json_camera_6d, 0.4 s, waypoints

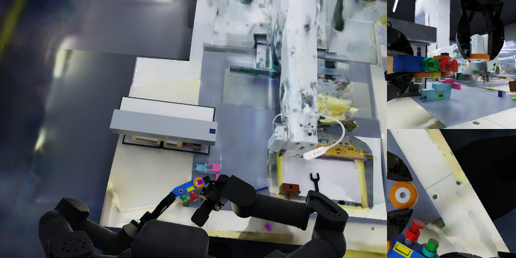R 61 293 1298, -10 39 92, -82 -55 15, 43. L -86 275 1330, 68 -69 24, 2 34 94, 26. Camera 1441, 1 -37 -93
{"right": {"position": [0.061, 0.293, 1.298], "rotation": [-0.563, 0.736, -0.376, -0.820, -0.553, 0.146], "gripper": 0.043}, "left": {"position": [-0.086, 0.275, 1.330], "rotation": [0.731, 0.635, -0.249, 0.023, 0.342, 0.939], "gripper": 0.026}}

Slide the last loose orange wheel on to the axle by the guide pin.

{"right": {"position": [-0.038, 0.240, 1.276], "rotation": [-0.375, 0.858, -0.351, -0.927, -0.358, 0.114], "gripper": 0.000}, "left": {"position": [-0.086, 0.275, 1.329], "rotation": [0.731, 0.634, -0.251, 0.027, 0.340, 0.940], "gripper": 0.000}}
